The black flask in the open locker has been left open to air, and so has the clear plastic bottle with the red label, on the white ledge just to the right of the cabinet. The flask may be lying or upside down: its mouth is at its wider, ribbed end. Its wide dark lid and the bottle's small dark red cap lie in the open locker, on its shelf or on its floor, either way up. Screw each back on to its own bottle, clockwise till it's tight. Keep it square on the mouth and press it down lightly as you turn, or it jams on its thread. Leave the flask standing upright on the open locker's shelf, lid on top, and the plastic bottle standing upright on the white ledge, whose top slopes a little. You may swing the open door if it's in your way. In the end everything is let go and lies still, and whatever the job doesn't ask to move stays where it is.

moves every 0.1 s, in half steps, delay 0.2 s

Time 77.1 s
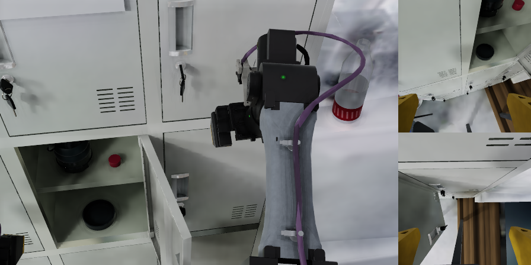C548 R533648386493588548599499515093 L412704365513564576599497486093

L564472540536496501500
L569470536535496499500
L563464536537492496500
L554460537536490494500
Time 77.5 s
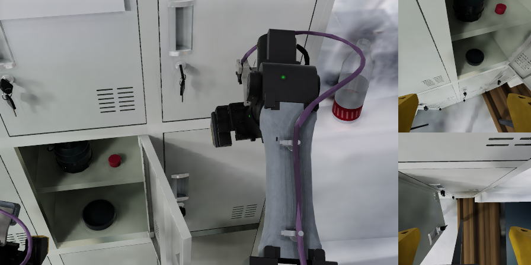C548 R533648386493588548599499515093 L423706367516559579598498481093

L532458532532486494500
L523456530532486494500
L520454527531486492500
L525460523527490493500
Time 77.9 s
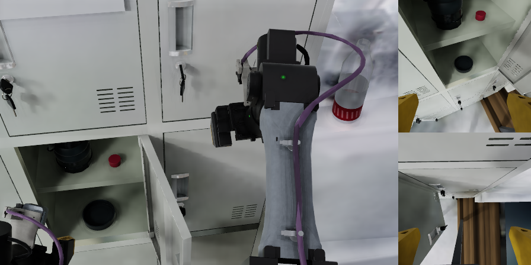C548 R533648386493588548599499515093 L434707369519552583597500478093

L521462520525490492500
L515460520525490492500
L512462517522490491500
L511466515520492491500
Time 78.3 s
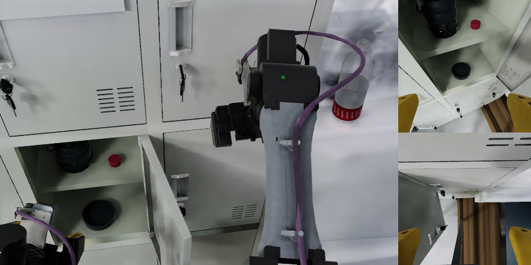C548 R533648386493588548599499515093 L439706370519547586597501478093

L511466515518494492500
L513470515518494492500
L511470513518494492500
L506470513516494492500
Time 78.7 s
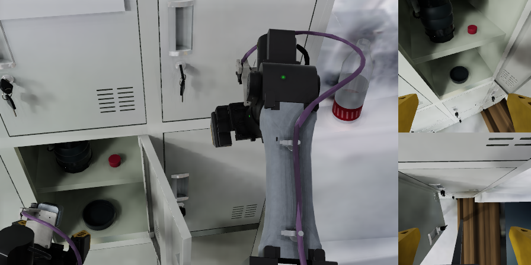C548 R533648386493588548599499515093 L442705371519544588598502478093

L499468511516492492500
L497468511515492493500
L499470509513494494500
L499472509512494492500
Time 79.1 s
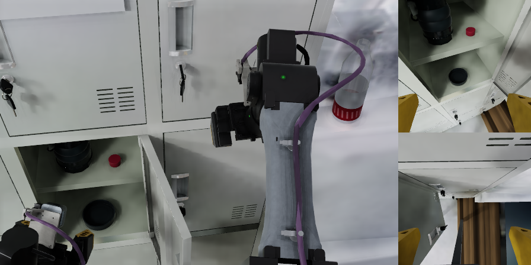C548 R533648386493588548599499515093 L443705371519543588598502478093

L499474509513496494500
L500478506511496494500
L501486504505498496500
L501492502
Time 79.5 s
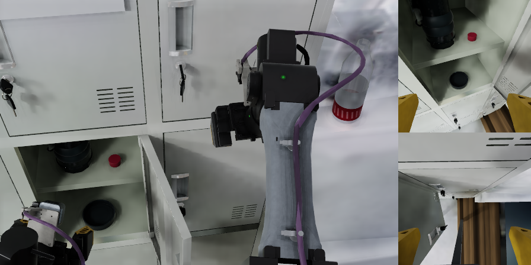C548 R533648386493588548599499515093 L443703372518539590598501480093

hold
hold
hold
L500504500
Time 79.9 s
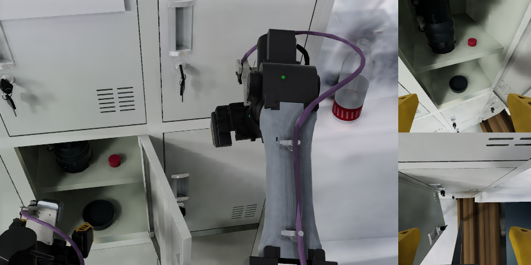C548 R533648386493588548599499515093 L443701372518536591598500481093

L500504500
L500504500
hold
hold
hold
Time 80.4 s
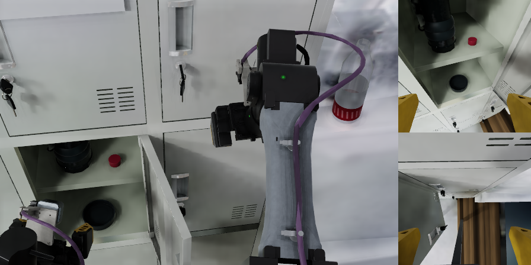C548 R533648386493588548599499515093 L443702372518537591598500481093

L503496501
L503496503
L503494503
R521508518511500496500 L523494524499496498483
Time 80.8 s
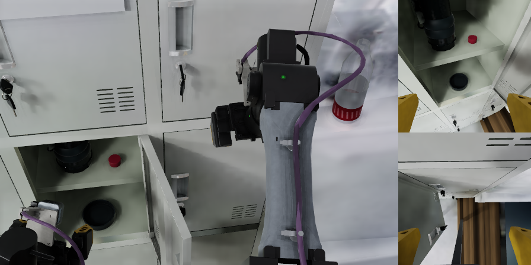C548 R533648386493588548599499515093 L443702372518538591598500481093

R544516536523500494500 L543496547496490495483
R556518547531500492500 L549496560494486494491
R556500555544496492500 L547496565498478494482
R552486563553490493500 L541496567499470496482
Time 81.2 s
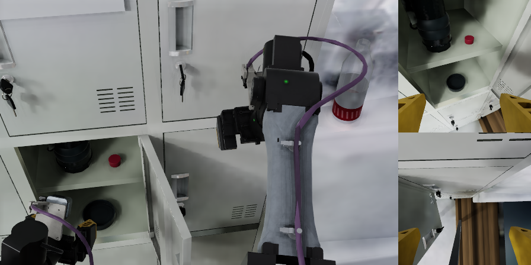C548 R538653388496587548599497512093 L448702376518541590598499481077

R545480561553490493500 L537506560497470499491
R548476562554488493500 L531510561498470501490
R547472565556486492500 L527520563497468503490
R545466559554488493500 L522528554494470506495
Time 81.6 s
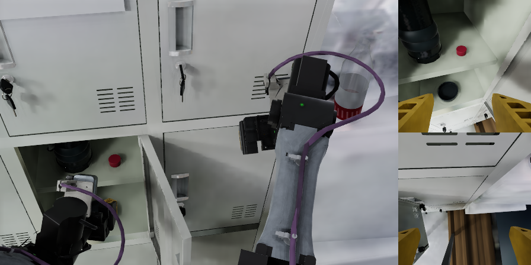C548 R549658394501579561599492510093 L458700386511541591599496489057

R546460556557488494500 L513536559494474508500
R548454556561486493500 L502542565494478508500
R541452548555488494500 L496544558494482508500
R540446544556488492500 L488550561494488508500
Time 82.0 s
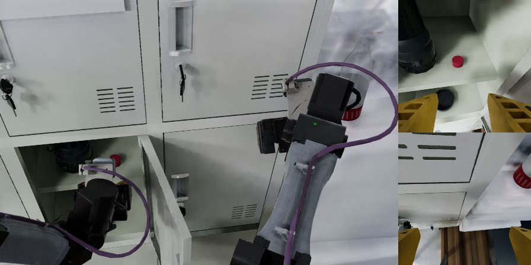C548 R558660400502567575599489508093 L464701397502540591600496500050

R540442544556486492500 L478552566496490506500
R540448537553488493500 L478552566496492506500
R548448537555488494500 L487540544
R555450539558488498500 L501522521
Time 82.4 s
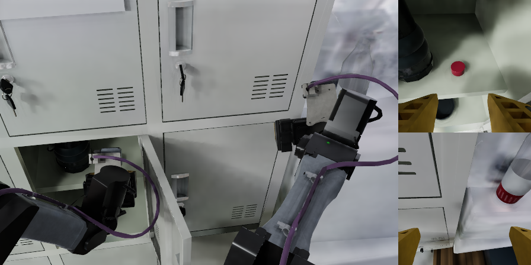C548 R567659405503550587599486505093 L464707408495542590600498506050

R562452534559490500500 L507512508501506504500
R560446529561492501500 L506512506501506504500
R533442523550490498500 L506512506
R525436517547490497500 L506514504
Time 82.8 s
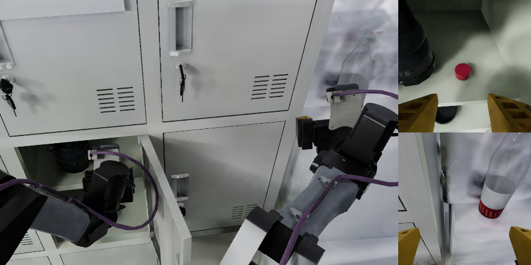C548 R579658409504530595599485500093 L462709411493543590600498508050

R523436511543492496500 L503514503
R528448508540494499500 L501510502
R518464504528494501500 L501504502
R513466502525494500500
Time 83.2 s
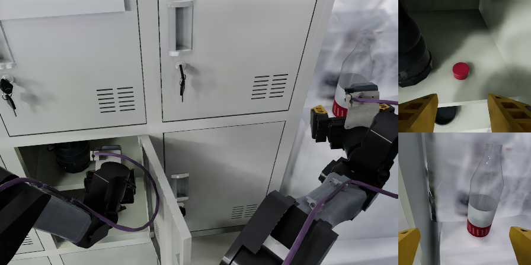C548 R585652411504511599599485497093 L463711411495543590600500506050

R510466499523494499500
R512472498521494499500
R513480500518494503500
R511484501516494503500
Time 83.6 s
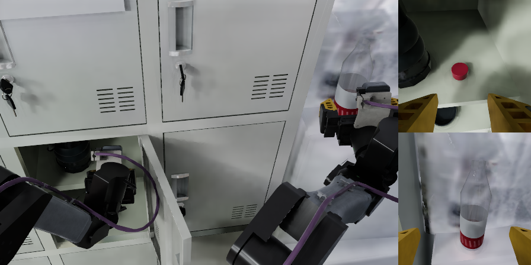C548 R589649412505500600599486495093 L463711411495543590600500506050

R510484499516496503500
R511484496515496501500
R508488497513496500500
R501492497509496501500
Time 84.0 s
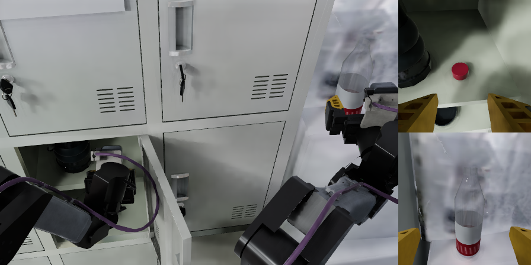C548 R591647412505493600599488494093 L463711411495543590600500506050

R497496499504496501500
R497498497
R497500499
hold
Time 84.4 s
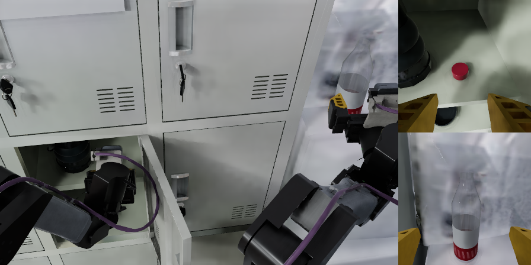C548 R592646412505490599599488494093 L463711411495543590600500506050

hold
hold
R500504500
hold
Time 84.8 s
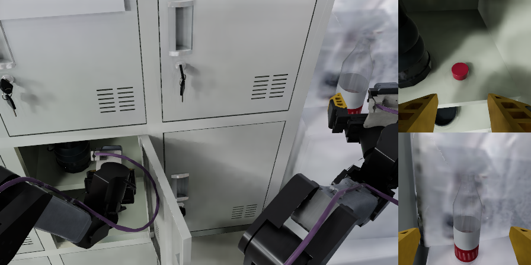C548 R592645411504489599599488495093 L463711411495543590600500506050

hold
hold
R501506510504498501500 L495514523504498499500
R502510520509498501500 L490528546508498499500
R505512528511498501500 L488530552511498501500
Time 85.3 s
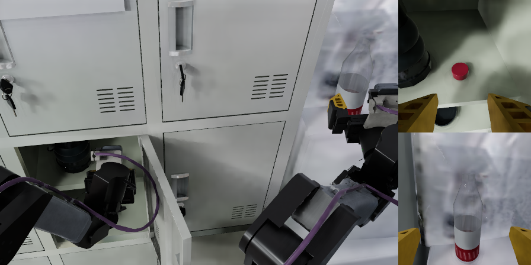C548 R592645412503489599599488496093 L463711412495542590600500506050

R502506531513500500500 L490520547511502501500
R497496530514500498500 L501498535510504499500
R498488532516500497500 L511486532511506496500
R505486534518504498500 L511490532509506497500
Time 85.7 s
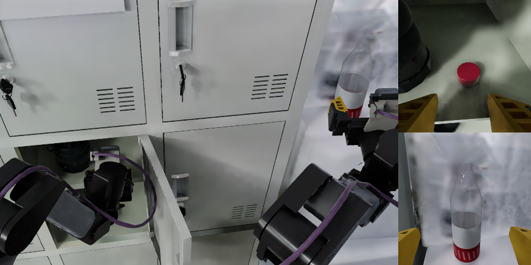C548 R593651415502487599599490497093 L460719419492542590600501509050

R511482534520506498500 L508502535506504500500
R512476536522508497500 L502510539
R514468535523508494500 L503512541
R513462534521508493500 L502506527
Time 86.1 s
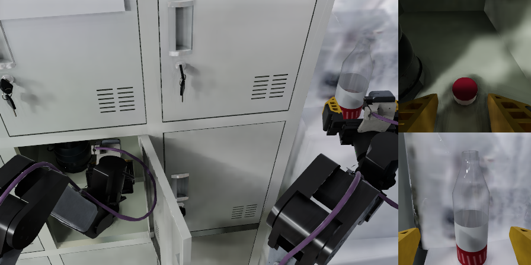C548 R593655420500483599600492499093 L460718424493538592600499508050

R510460530519508494500 L504504513
R509458533515508495500 L506504500
R508458535511508496500 L508502499
R511460545510508499500 L506502498
